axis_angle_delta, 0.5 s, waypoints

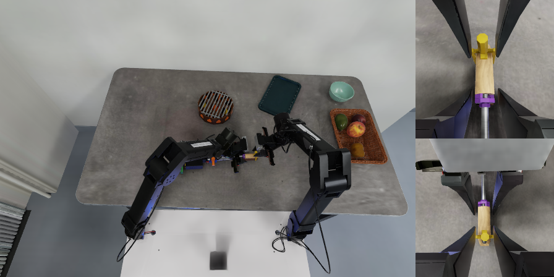R 320 -177 66, -3 50 -87, 100 6 0, 23. L 317 -132 16, 8 -69 -72, -100 -6 -5, 32. Camera -126 47 979, 49 -1 -87, 1 -100 2

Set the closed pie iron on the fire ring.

right position: 0.0 0.1 0.1; rotation: 0.94 -0.34 -0.08 0.3; gripper: 2.4
left position: 0.1 2.7 3.6; rotation: -0.99 -0.11 0.12 1.1; gripper: 3.3
